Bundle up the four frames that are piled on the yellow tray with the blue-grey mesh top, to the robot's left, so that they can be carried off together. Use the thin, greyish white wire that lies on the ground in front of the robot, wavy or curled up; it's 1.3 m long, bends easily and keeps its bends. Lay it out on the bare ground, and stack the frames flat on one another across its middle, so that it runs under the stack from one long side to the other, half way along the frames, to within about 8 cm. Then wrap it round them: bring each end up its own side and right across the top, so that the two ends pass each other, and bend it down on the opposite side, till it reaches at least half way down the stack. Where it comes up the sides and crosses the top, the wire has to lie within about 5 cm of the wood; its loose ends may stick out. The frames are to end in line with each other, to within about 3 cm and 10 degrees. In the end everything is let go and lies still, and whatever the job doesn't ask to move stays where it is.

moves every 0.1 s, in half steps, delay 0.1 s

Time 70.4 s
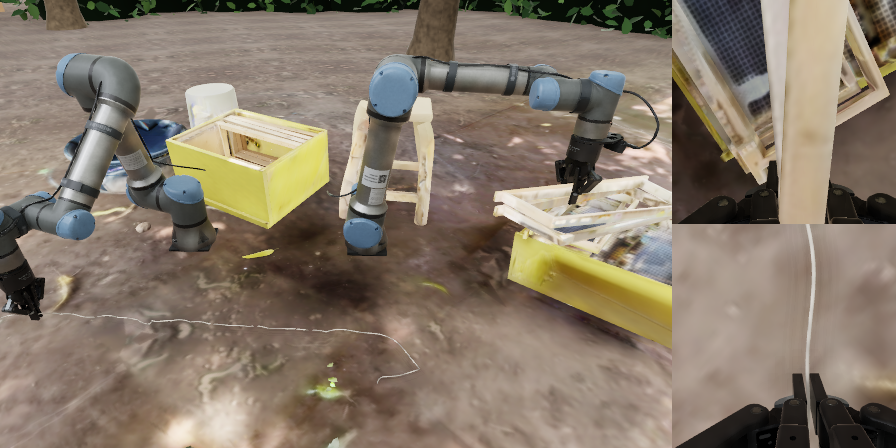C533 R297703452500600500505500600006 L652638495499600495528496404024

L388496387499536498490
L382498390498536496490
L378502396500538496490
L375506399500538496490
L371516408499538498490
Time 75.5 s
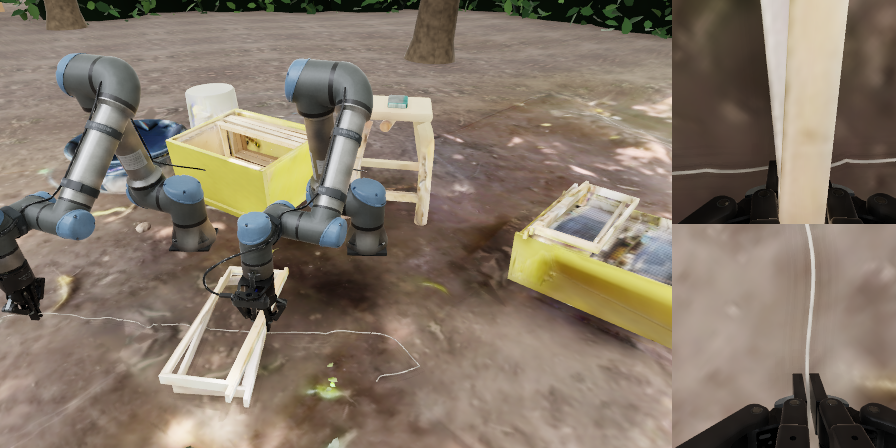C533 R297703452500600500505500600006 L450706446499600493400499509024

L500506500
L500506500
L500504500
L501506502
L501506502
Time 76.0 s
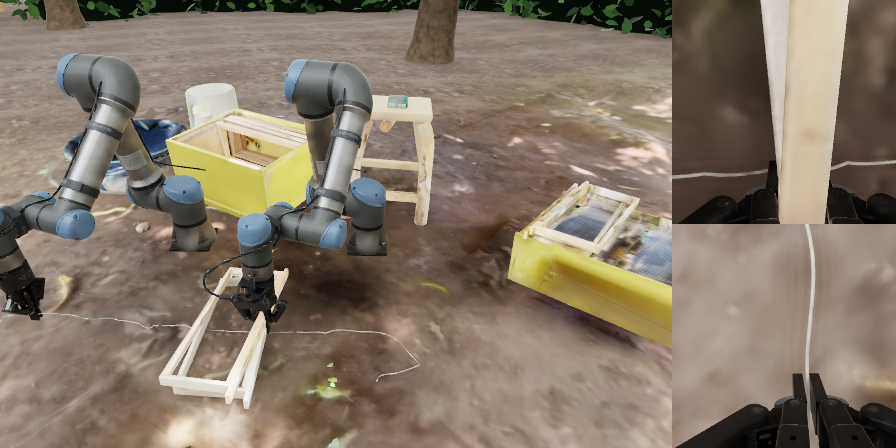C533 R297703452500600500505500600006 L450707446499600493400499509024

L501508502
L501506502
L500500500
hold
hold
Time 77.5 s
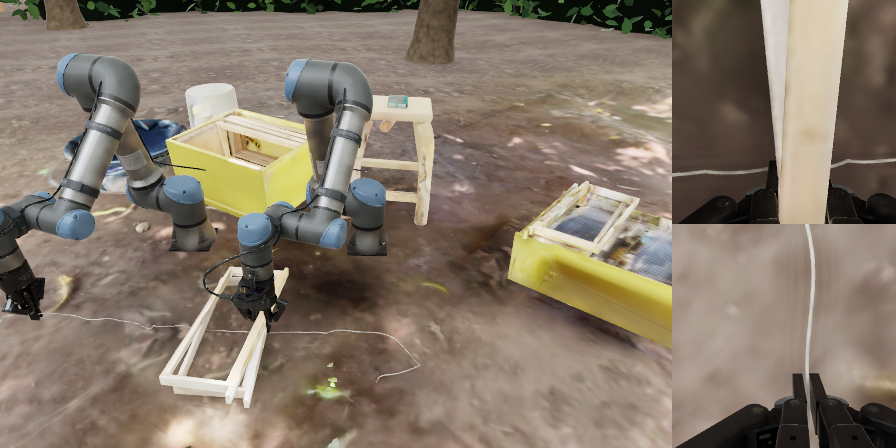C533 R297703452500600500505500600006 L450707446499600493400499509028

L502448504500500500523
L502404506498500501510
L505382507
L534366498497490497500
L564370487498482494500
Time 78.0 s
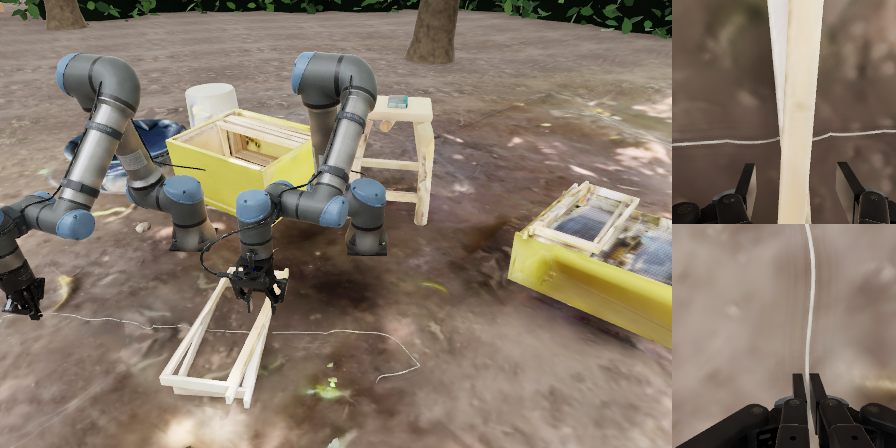C533 R297703452500600500505500600006 L451689447499600493400499509056

L603386475496472491500
L619400468496468491500
L634418468495464489505
L638424471495462489505
L645438478494460487522
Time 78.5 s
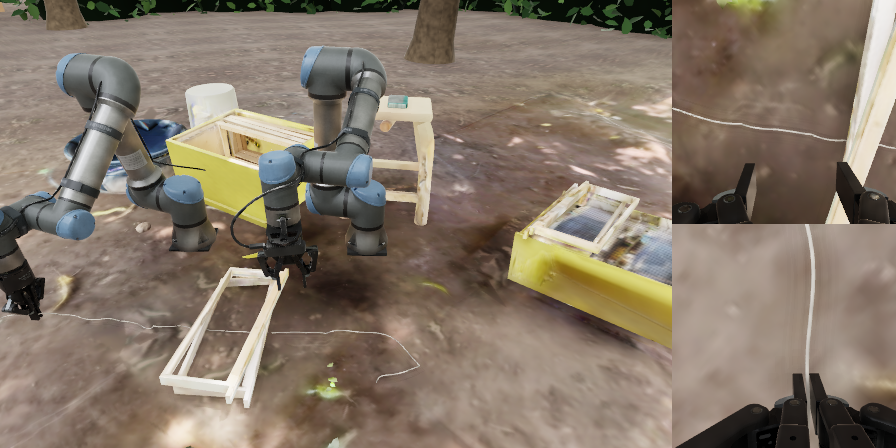C533 R297703452500600500505500600006 L475666442508599490401506485058

L650446483494460487518
L655454491494458487527
L655456496494456487514
L655458505494456487510
L654456509494456485500
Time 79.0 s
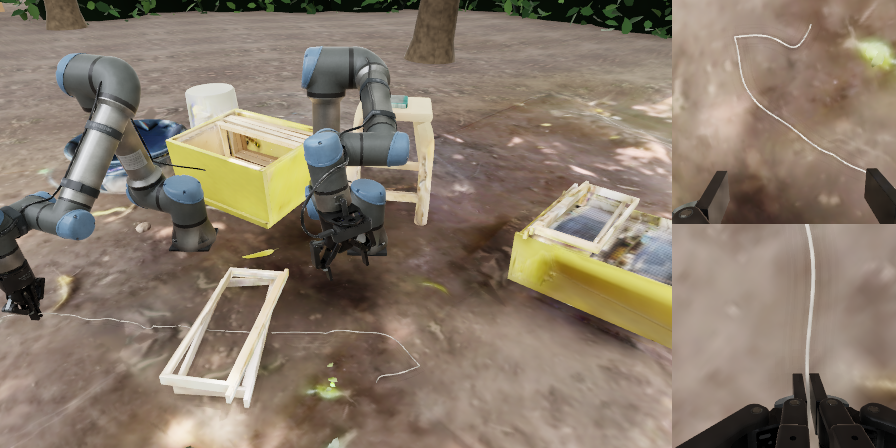C533 R297703452500600500505500600006 L509654439521597491413514454088

L655456515494456485500
L655456520494454485500
L652456528494454487500
L651454530494454487500
L651454537494454485500
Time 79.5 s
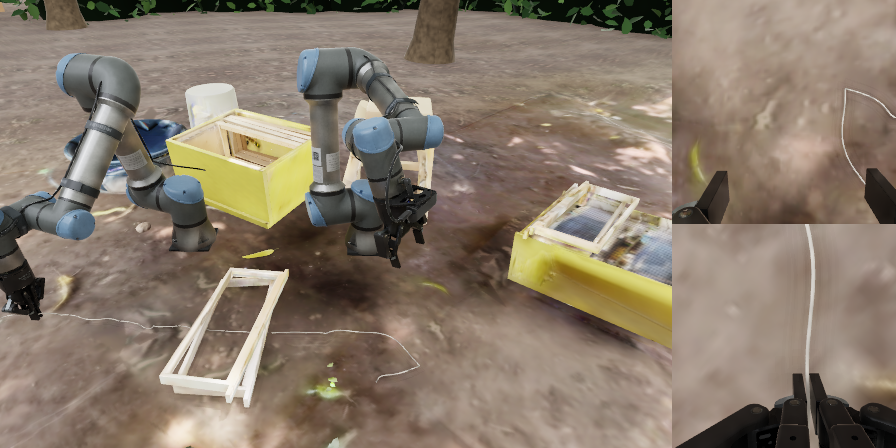C533 R297703452500600500505500600006 L544644443534594496436520425088

L650456539494454485500
L649458546494454485500
L647460547494454487500
L647468556494454487500
L647476558494454485500
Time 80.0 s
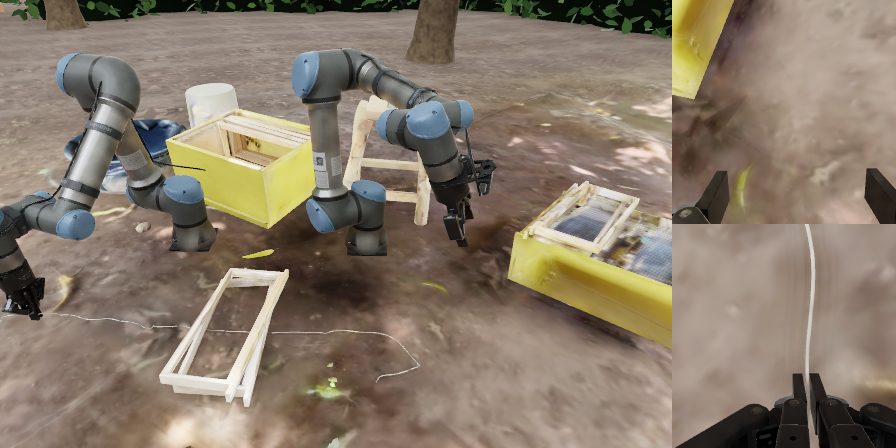C533 R297703452500600500505500600006 L578634453544590506470521407088

L646486565494456485500
L645490568494456485500
L642498576494456487500
L639502579494456487500
L636506587494458487500
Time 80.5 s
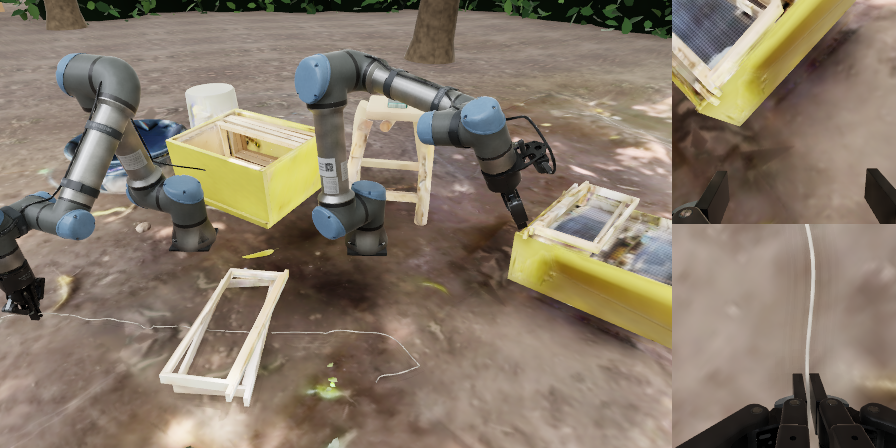C533 R297703452500600500505500600006 L611632468549585518506517402088

L633506590494458487500
L627508597495460489500
L623510601495460489500
L618508610495460489500
L615508614494460487500
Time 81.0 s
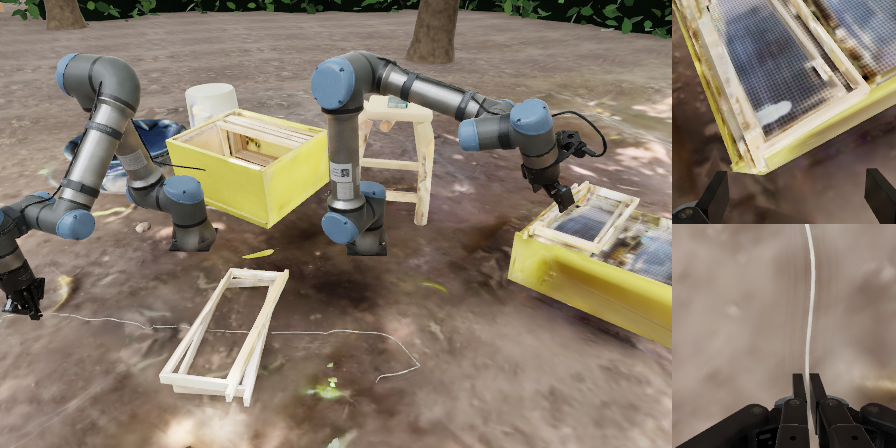C533 R297703452500600500505500600006 L640633490549582530539511408088

L607508619495462489500
L602508624497462488500
L590506616498466490500
L581506606496470491500
L559506581497478493500
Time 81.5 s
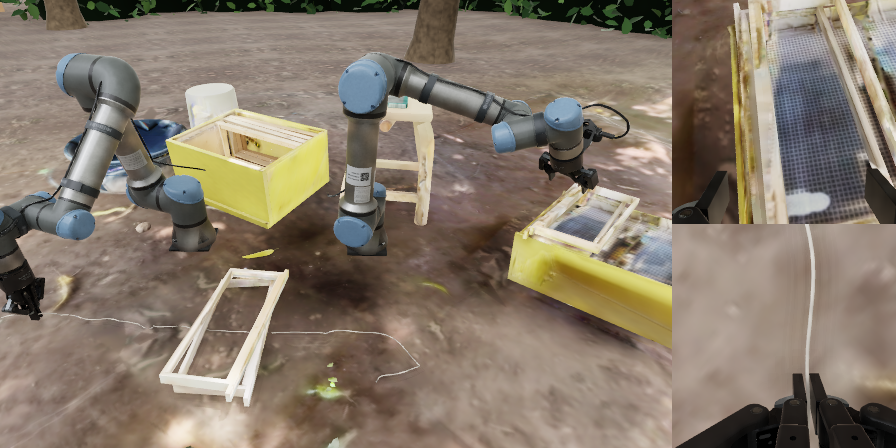C533 R297703452500600500505500600006 L663635516546578542564503423088

L544504561498482494500
L522502530499492498500
L511500515
hold
hold
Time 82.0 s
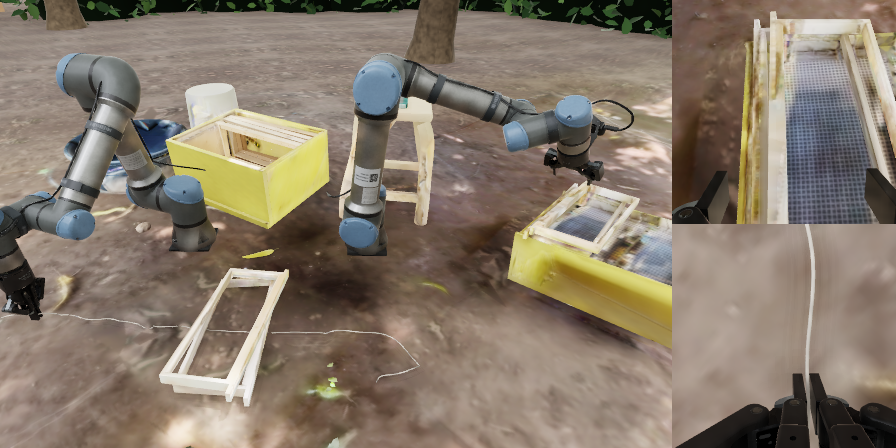C533 R297703452500600500505500600006 L670635526544578545571500430088

hold
L506512515489498509500
L512522528479498518500
L522540550462498534495
L526550561452500545495
L530558570444500551492
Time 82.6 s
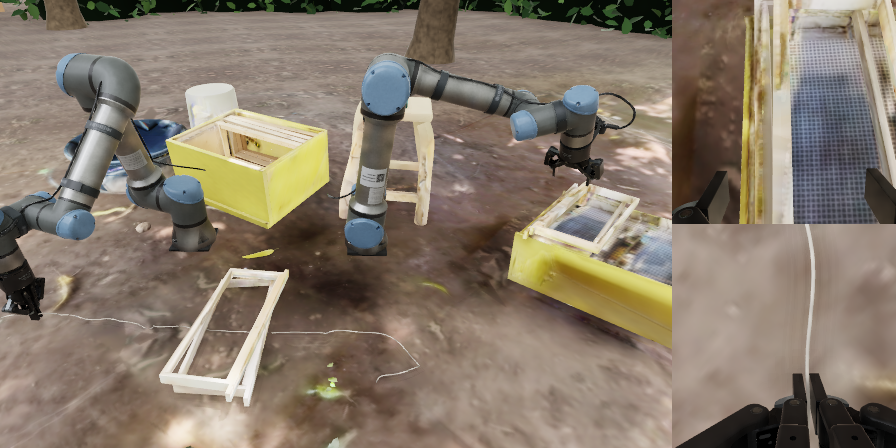C533 R297703452500600500505500600006 L673640532532589532572499430085

L530562570444500551500
L525568552456500539495
L519574538469500529500
L506578515484500513500
L503578507492500508500
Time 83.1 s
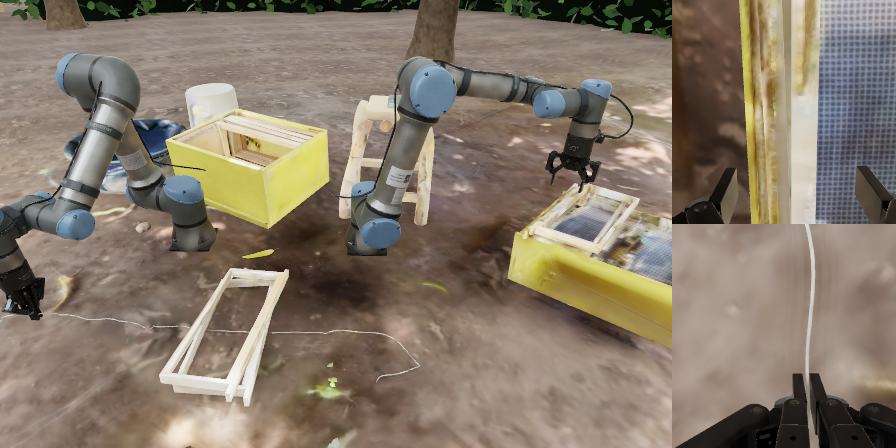C533 R297703452500600500505500600006 L678655544501600498572498431078

L499578498
L499580498
L498572496
L498562494
L498536496500500500460
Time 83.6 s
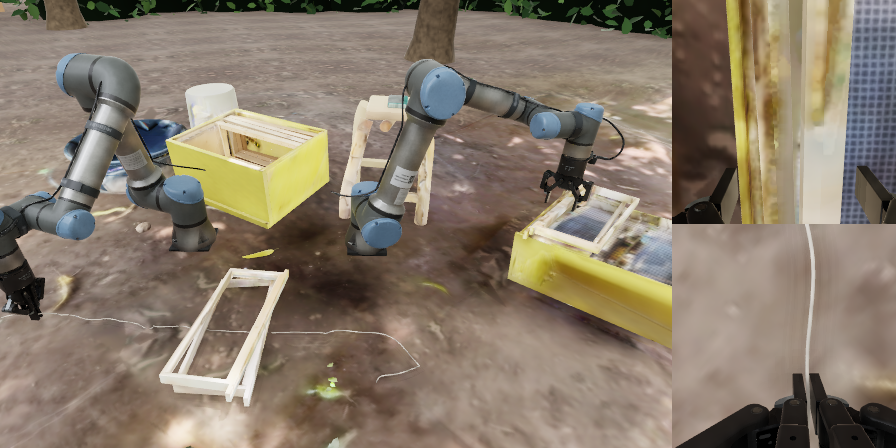C533 R297703452500600500505500600006 L678672544499600496572498431078

L498516496500500500460
L499500498500500500460
L499498498498500501460
L499498498498500501460
L501498497500500500464
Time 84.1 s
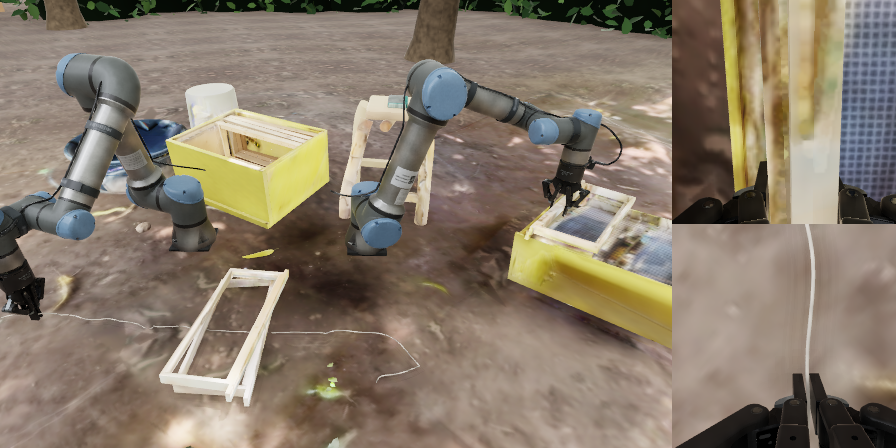C533 R297703452500600500505500600006 L678675544499600495572498431030

L500500500500500500477
L500500500500500500477
L500500500500500500477
L501472502
L502446504
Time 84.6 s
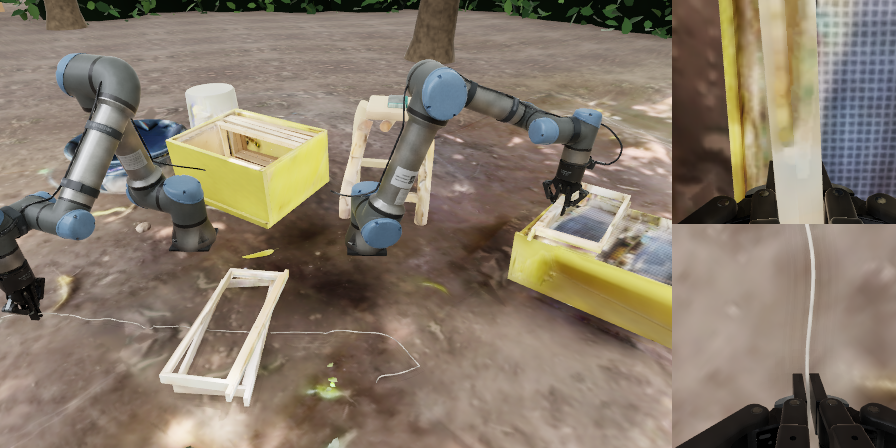C533 R297703452500600500505500600006 L678674544499600495572498431023

L494404487500504500490
L486384473500508500490
L464400422499520498490
L448436385501528497490
L430470354498536496490
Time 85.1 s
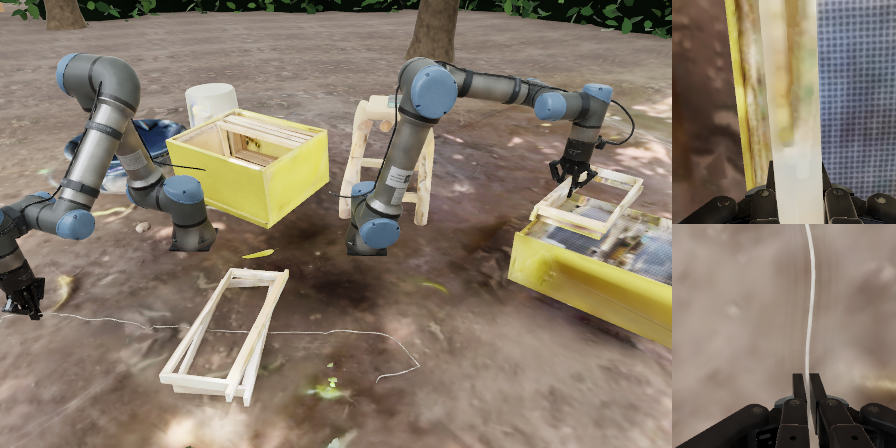C533 R297703452500600500505500600006 L674655536499600495567497426023

L427478357499536498490
L419486359499536498490
L413486361501536497490
L405490367498538496490
L402490370498538496490
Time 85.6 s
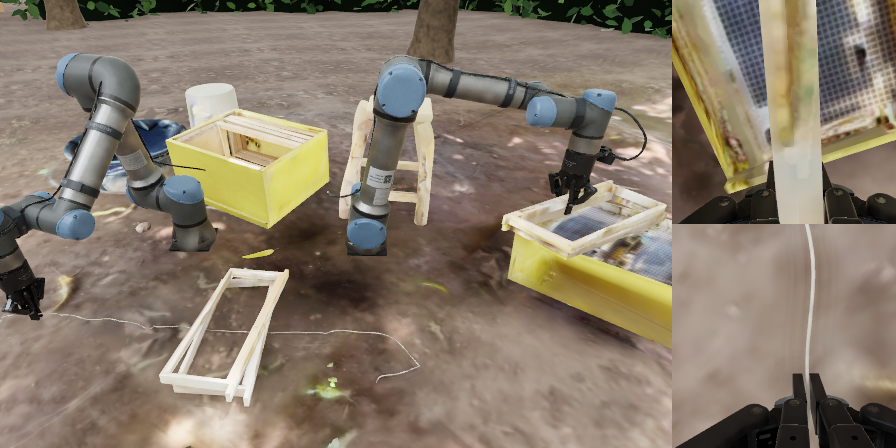C533 R297703452500600500505500600006 L656651504499600495543496410023

L394494376499538498490
L389494380501538497490
L383496387499540498490
L380498391498540496490
L375502398498542496490
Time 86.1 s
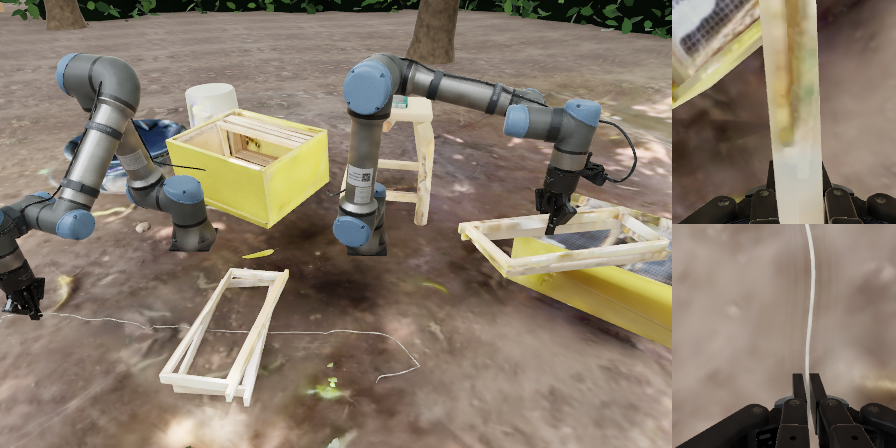C533 R297703452500600500505500600006 L632649476499600495514495401023

L370504402498542496490
L364508409499542498490
L362510414499540498490
L358514420499542498490
L356514425498542496490
